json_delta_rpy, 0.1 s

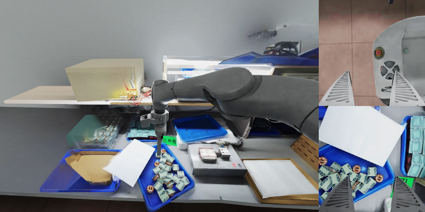R 586 30 106, 3 2 -100, 100 2 3, 119. L 88 273 -229, 10 5 -99, -7 -100 -6, 119. Base. Camera 47 25 675, 87 0 -50, 0 -100 0

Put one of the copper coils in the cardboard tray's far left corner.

{"right": {"position": {"x": 0.8, "y": 0.8, "z": 0.2}}}
